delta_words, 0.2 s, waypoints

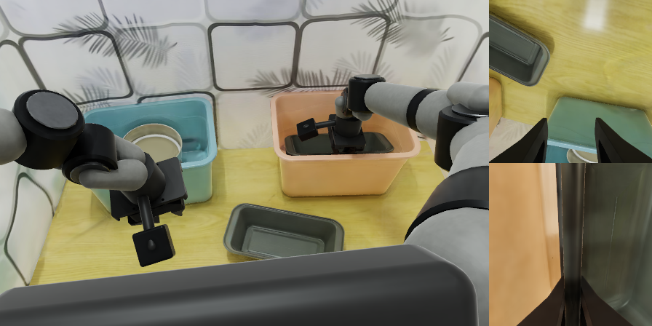R 207 680 597, 1 100 -4, 0 4 100, 8. L -137 494 325, 12 98 16, -96 16 -23, 34. Camera 790, -3 76 65, 100 3 0

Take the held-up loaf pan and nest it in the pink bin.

R left 3 down 9 near 1 ccw 1 close 8 L open 2
